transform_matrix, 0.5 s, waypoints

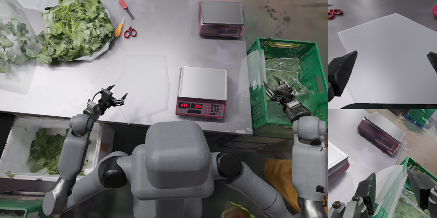R 389 -499 308, 92 8 -39, 31 -76 57, 44. L 436 256 152, 78 -50 -38, -56 -83 -8, 88. Camera -13 37 1075, 33 -2 -94, -4 -100 1
right matrix: 0.252 0.309 0.917 0.389 0.642 -0.763 0.081 -0.499 0.724 0.568 -0.391 0.308; gripper: 0.044
left matrix: 0.276 -0.559 0.781 0.436 -0.271 -0.825 -0.495 0.256 0.922 -0.075 -0.380 0.152; gripper: 0.088

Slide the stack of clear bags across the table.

right matrix: 0.253 0.309 0.917 0.389 0.641 -0.764 0.080 -0.499 0.725 0.567 -0.391 0.308; gripper: 0.045
left matrix: 0.274 -0.869 0.412 0.412 -0.649 -0.483 -0.587 0.158 0.709 -0.106 -0.697 0.135
